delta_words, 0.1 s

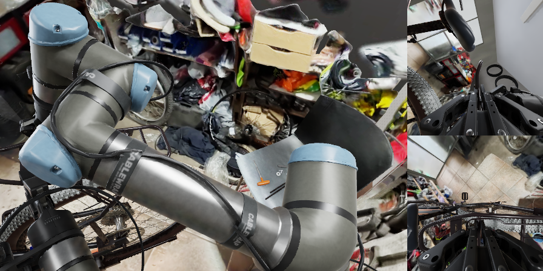R -328 493 339, -39 92 -4, 85 37 38, 11. L -353 476 249, -63 -7 77, 32 -93 18, 11. Camera 1184, 0 80 60, 100 0 0

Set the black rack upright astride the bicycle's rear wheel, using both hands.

R left 9 down 13 near 4 tipright 1 close 11 L left 11 down 13 near 4 tipaway 1 cw 1 tipright 3 close 11
